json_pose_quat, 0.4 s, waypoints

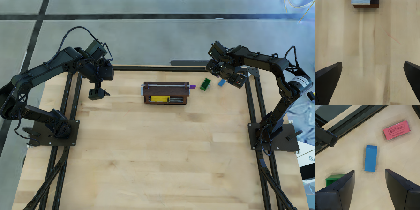R 277 -294 68, 20 -13 -97, -54 -84 0, 39. L 176 249 151, 2 -37 -93, -100 0 -2, 79. Camera -311 15 1023, 42 1 -91, 2 -100 0
{"right": {"position": [0.277, -0.294, 0.068], "rotation": [0.034, 0.952, -0.282, 0.116], "gripper": 0.039}, "left": {"position": [0.176, 0.249, 0.151], "rotation": [0.127, 0.694, -0.695, 0.139], "gripper": 0.079}}

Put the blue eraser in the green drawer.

{"right": {"position": [0.277, -0.295, 0.068], "rotation": [0.041, 0.953, -0.275, 0.120], "gripper": 0.041}, "left": {"position": [0.166, 0.272, 0.147], "rotation": [0.117, 0.695, -0.700, 0.118], "gripper": 0.080}}
